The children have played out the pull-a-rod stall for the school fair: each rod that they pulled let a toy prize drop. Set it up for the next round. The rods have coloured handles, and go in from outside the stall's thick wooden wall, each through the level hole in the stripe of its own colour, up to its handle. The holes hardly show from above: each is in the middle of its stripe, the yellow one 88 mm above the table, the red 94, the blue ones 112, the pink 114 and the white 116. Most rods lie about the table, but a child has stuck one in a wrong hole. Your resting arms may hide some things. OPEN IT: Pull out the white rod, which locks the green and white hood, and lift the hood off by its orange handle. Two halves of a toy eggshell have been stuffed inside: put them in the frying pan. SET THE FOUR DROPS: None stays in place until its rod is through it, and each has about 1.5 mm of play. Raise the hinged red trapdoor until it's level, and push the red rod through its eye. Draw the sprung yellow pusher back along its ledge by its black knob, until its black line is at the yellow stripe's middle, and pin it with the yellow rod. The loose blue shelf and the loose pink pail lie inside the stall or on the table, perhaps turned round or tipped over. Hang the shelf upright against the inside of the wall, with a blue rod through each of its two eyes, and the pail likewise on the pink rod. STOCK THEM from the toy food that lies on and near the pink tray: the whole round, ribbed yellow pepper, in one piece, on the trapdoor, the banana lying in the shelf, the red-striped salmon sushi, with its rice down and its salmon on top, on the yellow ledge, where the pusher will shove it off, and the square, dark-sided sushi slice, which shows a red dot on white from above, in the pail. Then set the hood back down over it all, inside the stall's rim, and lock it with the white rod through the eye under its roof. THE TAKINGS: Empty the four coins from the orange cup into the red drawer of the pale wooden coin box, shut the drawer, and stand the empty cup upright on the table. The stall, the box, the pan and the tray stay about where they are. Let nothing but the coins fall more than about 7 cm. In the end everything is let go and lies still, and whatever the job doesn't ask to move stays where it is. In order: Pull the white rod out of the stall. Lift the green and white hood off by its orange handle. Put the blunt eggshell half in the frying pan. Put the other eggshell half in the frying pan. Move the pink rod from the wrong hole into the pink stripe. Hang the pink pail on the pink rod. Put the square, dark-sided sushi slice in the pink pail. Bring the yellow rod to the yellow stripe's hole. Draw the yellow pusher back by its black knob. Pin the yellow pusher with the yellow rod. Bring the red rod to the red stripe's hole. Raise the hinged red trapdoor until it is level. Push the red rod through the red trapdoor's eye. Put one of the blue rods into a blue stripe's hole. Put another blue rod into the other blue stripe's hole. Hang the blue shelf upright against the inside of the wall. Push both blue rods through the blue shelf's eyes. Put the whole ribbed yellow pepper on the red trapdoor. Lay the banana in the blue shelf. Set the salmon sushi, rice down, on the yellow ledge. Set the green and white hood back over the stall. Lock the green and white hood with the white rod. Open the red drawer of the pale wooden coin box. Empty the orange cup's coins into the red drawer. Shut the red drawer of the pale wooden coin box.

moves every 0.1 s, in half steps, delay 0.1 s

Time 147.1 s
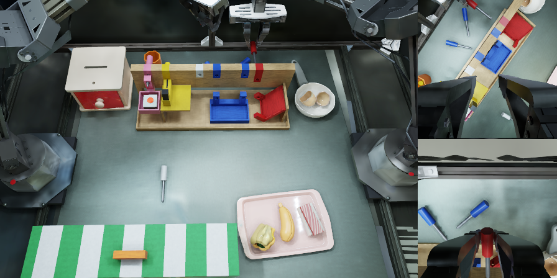C564 R536670410499599487400499497016 L507620375531595505445514582028

R499490494 L594608469513536485500
R499490494 L586618466513534485500
R499490494 L579620462515532485500
R497492493 L572622455517532484500
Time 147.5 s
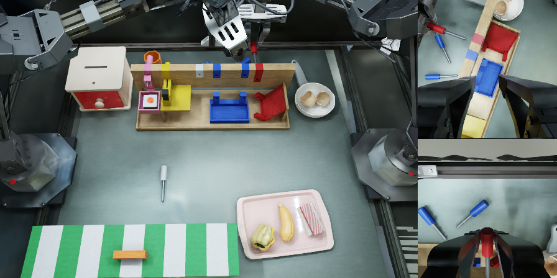C564 R536669409499599488400499497016 L523637370542591506467509594028

R499498494 L565624449519532483500
R498500496 L554626445520532482500
L544626443523532483500
L531606457521526484500
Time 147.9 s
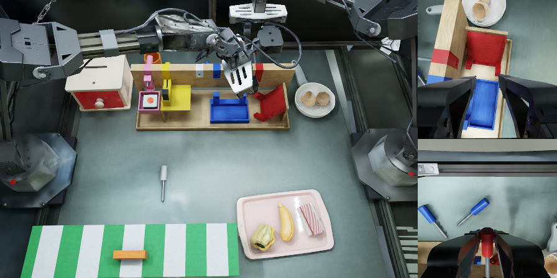C564 R536669409499599488400499497016 L534658362553585508487499599028

L522584475519520485500
L508550490511510491500
L500526500505502496500
L496516500
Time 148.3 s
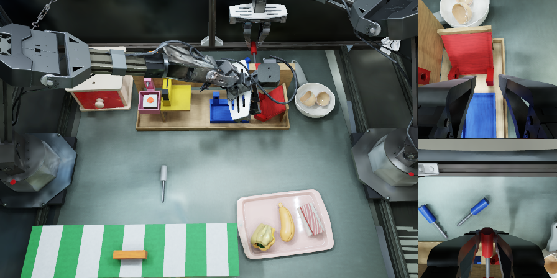C564 R536669409499599488400499497016 L538669358560579510499489599028

L496510500
L497510497
L497510497
L497508499
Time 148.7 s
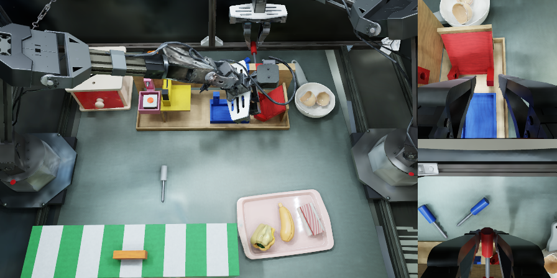C564 R536669409499599488400499497016 L538670358561579510498489599028

L497504499
hold
hold
hold
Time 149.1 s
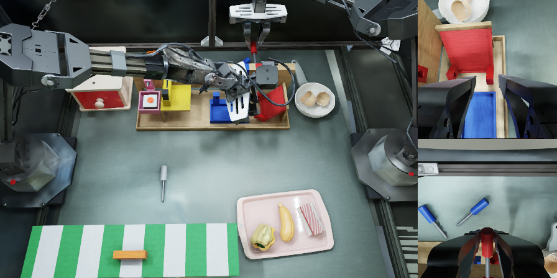C564 R536669409499599488400499497016 L537671358560579510498489599028

hold
R500500496 L512512501
R502500490500504500490 L524524505501500497500
R504502485 L528532505
R503502481 L528528505
R502502484 L520532500499500498500
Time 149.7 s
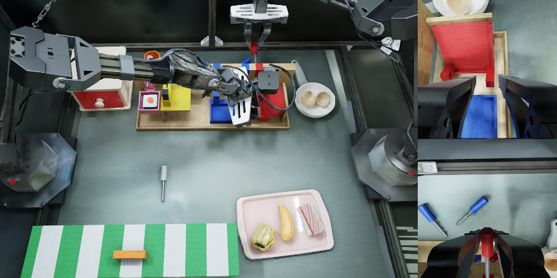C564 R536668407499599488400499499016 L539677358560580510498489599028

R500504485 L512532497
R501504487 L510516498
R501504487 L508502499
R501506488 L506496499
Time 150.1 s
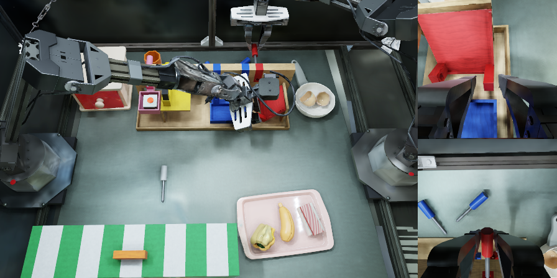C564 R536668405499599488400499499016 L540683359559580510498489599028

R501506487 L506492499
R501504487 L505494498
R501504482 L506492499
R500504480 L504494500
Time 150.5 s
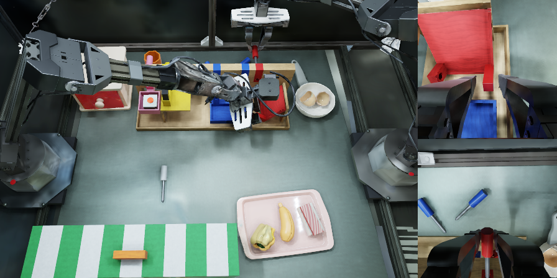C564 R537668404499599488400499499016 L540683358560580510498489599028

R498502477 L505494498
R498502481 L505494498
R497502484 L502496499
R497502488
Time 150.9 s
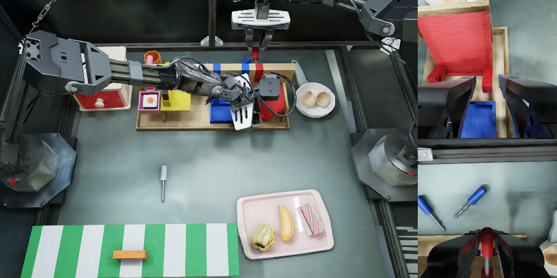C564 R537668403499599489400499500016 L541683358560579510498489599028

R499502494
R499502494
R499500494
R498502495 L502498504
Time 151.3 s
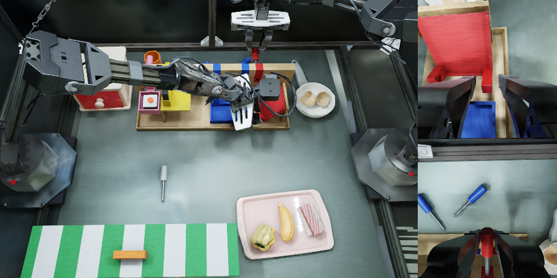C564 R537668402499599488400499499016 L541683358560579510498489599028

hold
hold
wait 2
L500500500501500502495
L498500501501500502495
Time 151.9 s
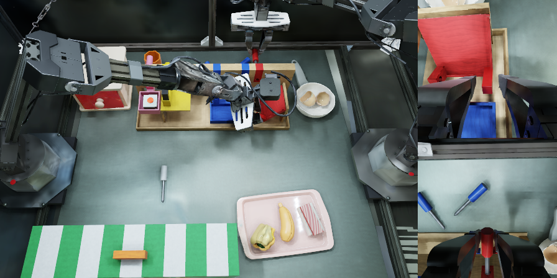C564 R537668401499599488400499499016 L541682358560579510498489599028

L497502499498500501493
L498502501498500501493
L499502498501500502493
L500502500501500502493
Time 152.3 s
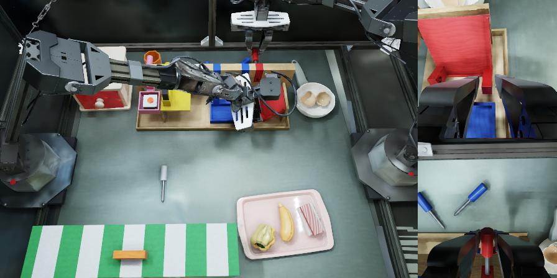C564 R537668401499599488400499499016 L541682358560579509499489599018

L500500500500500500493
L500502500500500500495
L500500500500500500495
L501502502500500500495
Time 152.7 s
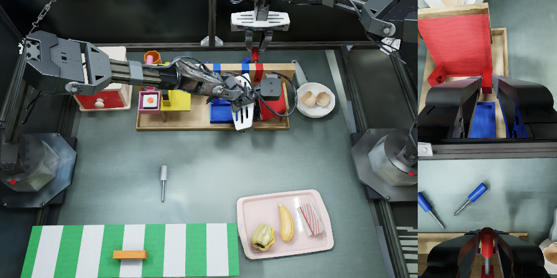C564 R537668401499599488400499499016 L541682358560580510499489599012

L500500500500500500495
L492482501500498511506
L486464502500496524500
L482456499499496531500
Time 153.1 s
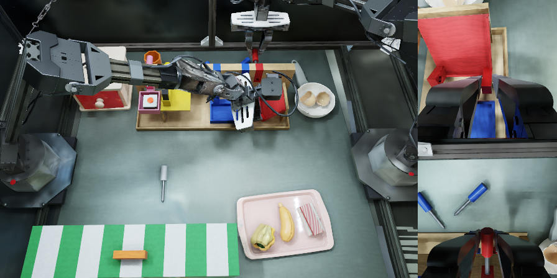C564 R537668401499599488400499499016 L541682358558581510499489599012

L484456498500498535500
L489454500502498534500
L494448501501496532500
L496452502500496529500
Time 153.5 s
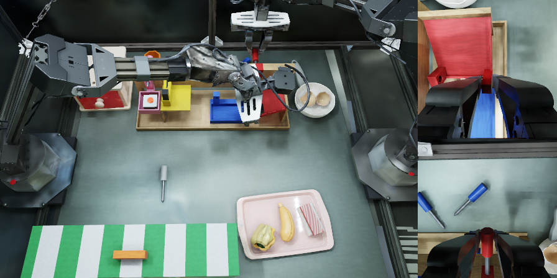C564 R537668401499599488400499499016 L538675358538592510499490599012

L501450502500498524500
L504456500500498520500
L506456499501500517500
L504468500501500508500
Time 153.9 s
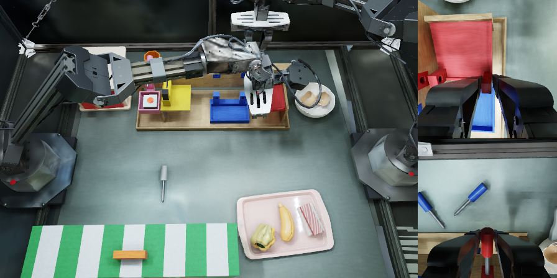C564 R537668401499599488400499499016 L538669358522597509499491600012

L504478498
L502482499
L502486499
L502488499
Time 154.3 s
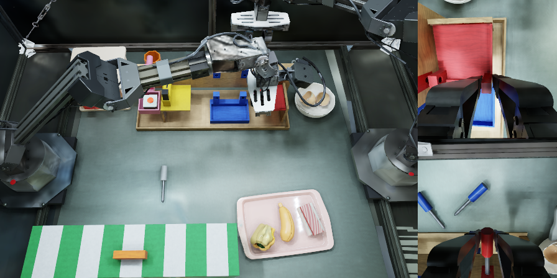C564 R537668401499599488400499499016 L539667358520598509500491600012

L502486499
L499490498
L500490500
L500492500
L500492500
L500492500
L500492500
L500494500
L500494500
L500494500
L499494498
L500494500
hold
L500496500
L500496500
L500496500
L500496500
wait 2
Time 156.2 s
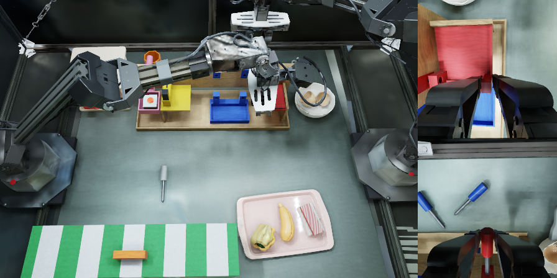C564 R536668401499599488400499499016 L539666358520597510500490600012

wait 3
L498500501
L500496500
hold
hold
R503502497
R501500493
R502500490
R501498488
R503496488
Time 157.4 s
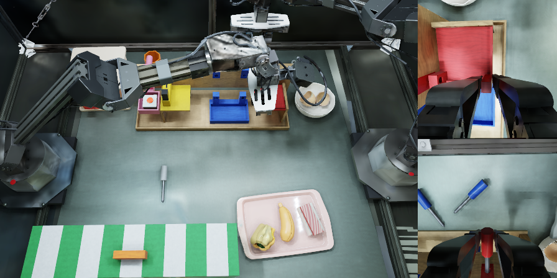C564 R536669399499599487400499499016 L539666358520597510500490600012

R503496488
R502498486
R503496488
R501496487
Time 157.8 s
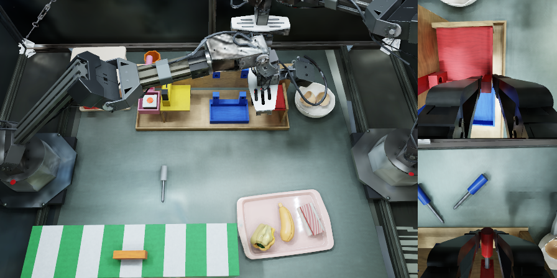C564 R536668397499599488400499499016 L539666358520597510500490600012

R501500482
R500500485
R500500489
R500498489
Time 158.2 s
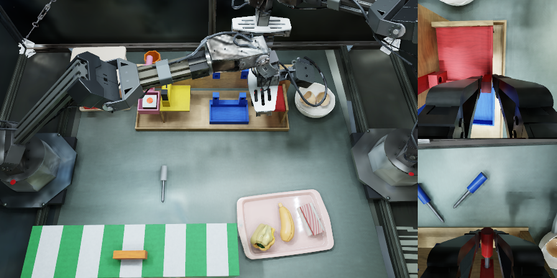C564 R537668396498599488400498500016 L539666357520598509500491600012

R500498489
R498498490
R499498492
R500500491
R499500492
R499500492 L500502504
R497498493 L500502504
R500500496 L501502506
R498500496 L500502504
R497498497 L498504505
R498498496 L499502507
L501500506
L498500505
L498504505
R497500497 L498502505
L498502505
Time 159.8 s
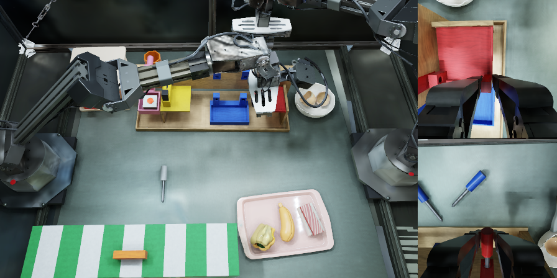C564 R537668396499599488400499499016 L539666356520598509500491600012

R497498499 L500502504
L498500505
R497498499 L498500505
R498498495498502501490 L498500505
R499498492 L499502503
R500500489498504501490 L500502504
R501498487
hold
R502498510503506503490 L498500505
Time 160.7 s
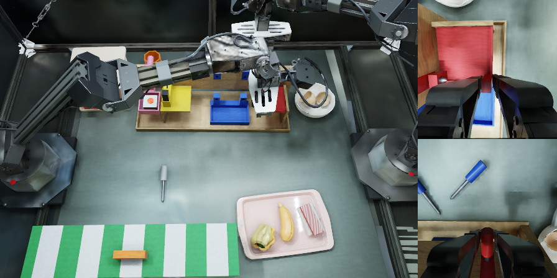C564 R537669392501599486400500498016 L539666356520598509500491600012

R502496519503508503490
R503498521505508502490 L498502505
R504498523505508502490
R504498523503508503490
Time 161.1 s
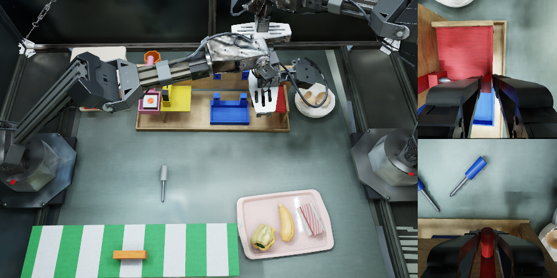C564 R537669391501599486400500498016 L539666356520597509500491600012

R502498519503506503490
R503498516503506503490
R504498514
R505498511 L500500496
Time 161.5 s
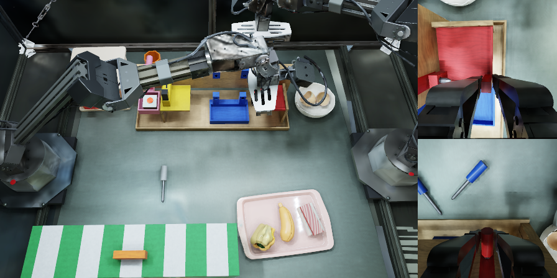C564 R537668392499599487400499499016 L539666357520597510500490600012

R504500509 L500500496
R503500507 L501500493
R505498506 L501500493
R505498506 L501498493
R504498505 L501500493
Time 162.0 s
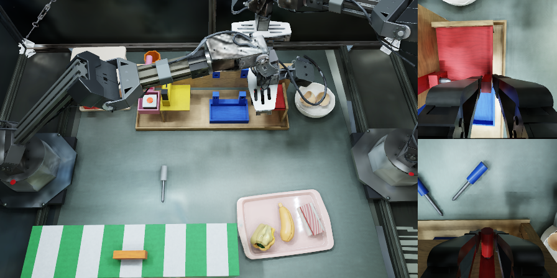C564 R536668392499599488400499500016 L539666358520597510499490600012

R505500506 L501500493
R504500505 L501500493
R502500505 L500500496
R502500504 L500500496
R503498503 L502500495
R503498503 L501498493
L502500495
L502500495
R502500504 L502502495
R503500503 L500500496
R503500503 L500500496
L502500495
L500502496
L502498495
R503500503 L500500496
L500500496
hold
L500500496
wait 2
R502500504500500500514 L499500498500500500517
R501500502500500500508 L501500497500500500517
R499502498500498500505 L499502498501500502511
R490504487499494498500 L499508498
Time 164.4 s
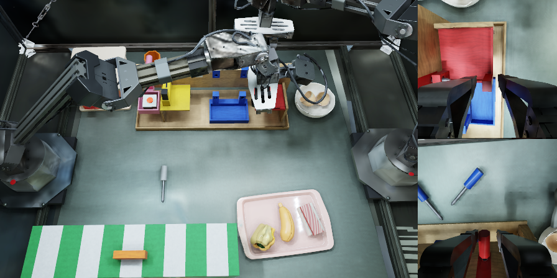C564 R538668394498599488400498503024 L539665358521597510499490599027

R491504489499494498500 L501506497
R492506488 L501510497
R491506489 L499508498
R492506488 L499508503
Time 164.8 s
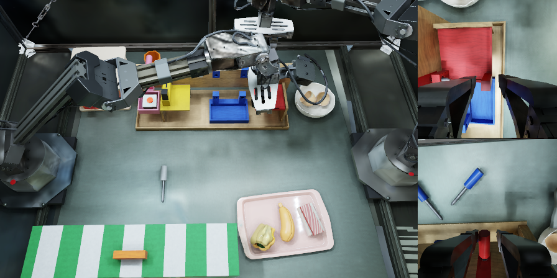C564 R538667394498599489400499502024 L539664358521597510500490599028

R493506490 L501506502
R494514527 L497488497
R498520564 L494460496
R512522571 L493444494
R533518564500502500500 L491440495
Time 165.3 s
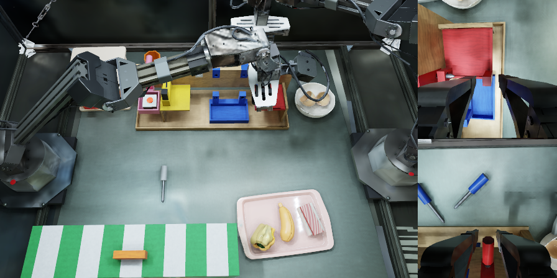C564 R537669399499599488400499499024 L539659358520597510499490599028

R526506519 L496462495
R513498479 L498488496
R503494462
R498488461 L499506498
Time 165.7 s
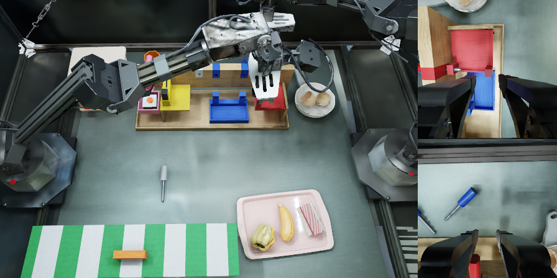C564 R541671402500599487400500499024 L538653357520597511499490599028

R496488467 L500506500
R499490470 L501506497
R500490480 L499506498
R499492487 L500504500
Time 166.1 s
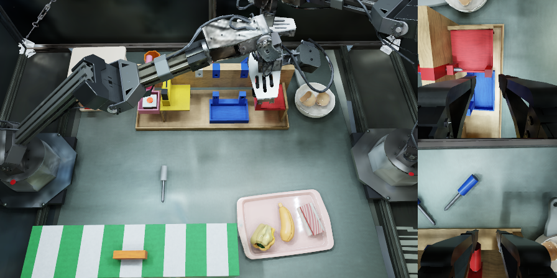C564 R541670397500599488400500499024 L538653357520597510499490599028

R499496492
R500494496
R500494496
R500496496
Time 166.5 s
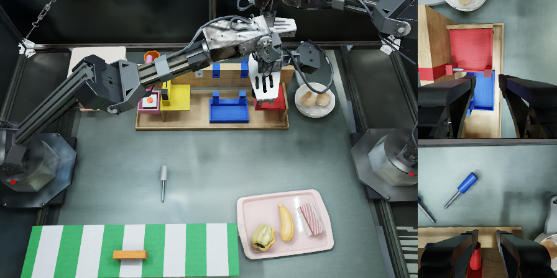C564 R541669396500599488400500499024 L538653357520597510499490599028

R500498496
hold
hold
hold
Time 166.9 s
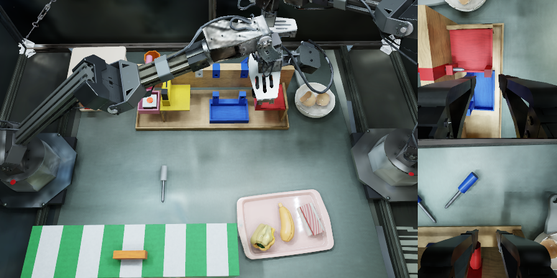C564 R541669396499599488400499500024 L538653357520597510499490599028

hold
R502486519
R505472540
R509452553
R516450561
R548464562 L469470525493476499505
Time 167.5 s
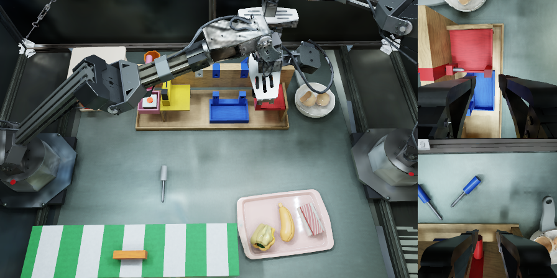C564 R541662400498599488400498499024 L538653357520597510499490599028

R574480563 L439438549488454497505
R571494556 L406408575483428497500
R557494544 L389396589480412496500
R532498523 L386414588479400496500
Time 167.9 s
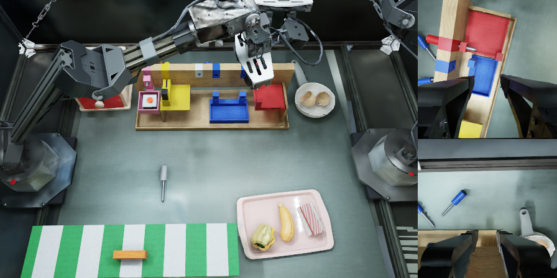C564 R550658408499599487400498500024 L528645364518598508470498595032

R517500510 L390432582477394497500
R510500508 L403454581477394497500
R509500509 L412472583477394497500
R509500511 L423498587476392500500
